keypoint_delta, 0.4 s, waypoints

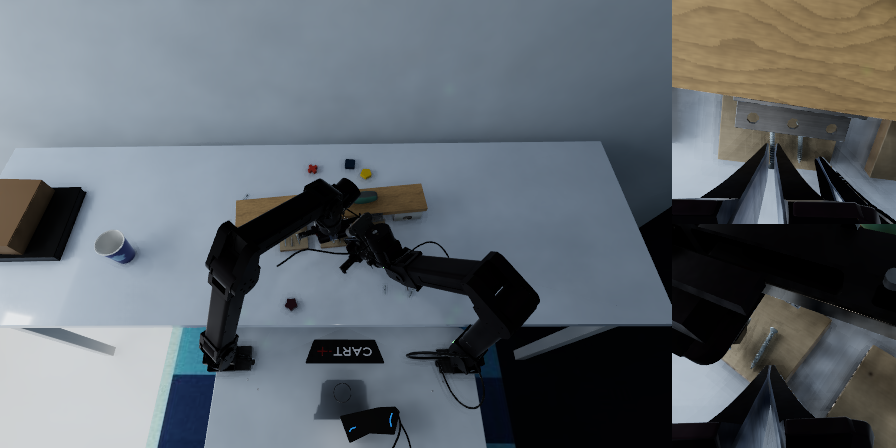R 22 912 451, -58 58 57, 70 1 71, 1. L -21 902 457, 5 99 10, 96 -7 27, 5. Camera 933, -1 87 49, 100 1 0

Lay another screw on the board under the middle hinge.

R500501500499503495505503501 L500503502497501500506500503
